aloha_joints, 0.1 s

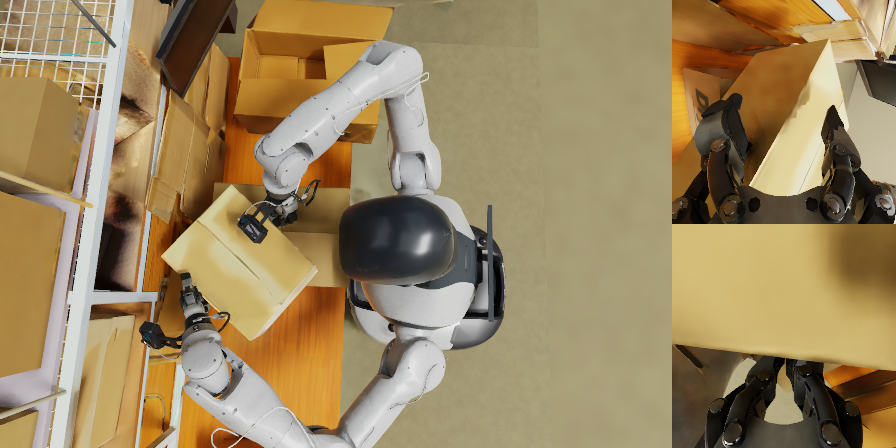R joints -101 56 136 -104 65 -2 69, 338 -82 420, 6 41 -91, 74 -63 -24, 0. L joints -32 -44 1 -83 -69 43 -41, 545 96 460, 43 -64 -63, 12 -65 75, 72. Camera 192 98 1485, 1 -17 -99, -100 -5 0
[-0.558, -0.769, 0.023, -1.450, -1.204, 0.748, -0.723, 0.60, -1.765, 0.982, 2.382, -1.818, 1.129, -0.041, 1.199, 0.00]

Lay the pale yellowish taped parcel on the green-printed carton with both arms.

[-0.556, -0.806, 0.001, -1.453, -1.235, 0.745, -0.722, 0.58, -1.748, 0.948, 2.373, -1.828, 1.132, -0.036, 1.196, 0.00]
